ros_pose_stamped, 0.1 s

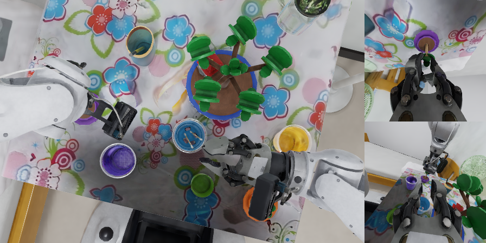R 274 9 214, -5 100 4, 94 4 33, 20. L 310 292 112, 4 16 -99, -97 25 0, 16. Camera 281 65 849, 6 0 -100, 24 -97 2
right_pose: {position: {x: 0.2741, y: 0.0092, z: 0.2143}, orientation: {x: -0.388, y: -0.576, z: -0.575, w: 0.433}}
right_gripper: {position: 0.0204}
left_pose: {position: {x: 0.3101, y: 0.2917, z: 0.1116}, orientation: {x: -0.610, y: 0.788, z: 0.051, w: 0.065}}
left_gripper: {position: 0.0161}

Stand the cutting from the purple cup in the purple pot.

right_pose: {position: {x: 0.2741, y: 0.0091, z: 0.2142}, orientation: {x: -0.388, y: -0.575, z: -0.575, w: 0.433}}
right_gripper: {position: 0.0211}
left_pose: {position: {x: 0.3097, y: 0.2914, z: 0.1095}, orientation: {x: -0.610, y: 0.788, z: 0.051, w: 0.064}}
left_gripper: {position: 0.0289}
